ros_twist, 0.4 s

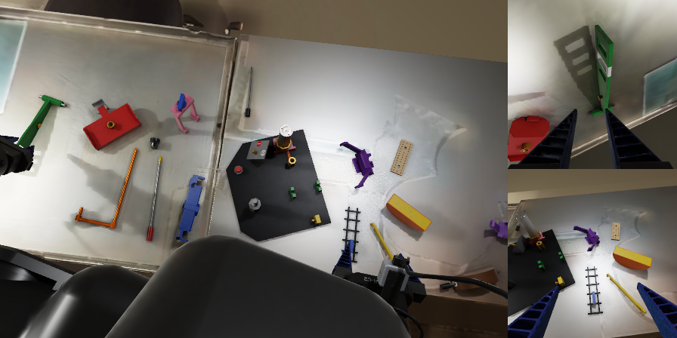R 249 -221 187, 82 13 -56, 16 -99 1, 103. L 213 647 58, 39 26 -89, 9 94 32, 39. Camera 140 -1 973, 23 9 -97, 35 -94 0

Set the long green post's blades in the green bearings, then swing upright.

right_twist: {linear: {x: 0.000, y: 0.000, z: 0.000}, angular: {x: 0.00, y: 0.00, z: 0.00}}
right_gripper: {position: 0.103}
left_twist: {linear: {x: -0.019, y: 0.050, z: -0.006}, angular: {x: 0.03, y: -0.05, z: 0.11}}
left_gripper: {position: 0.039}
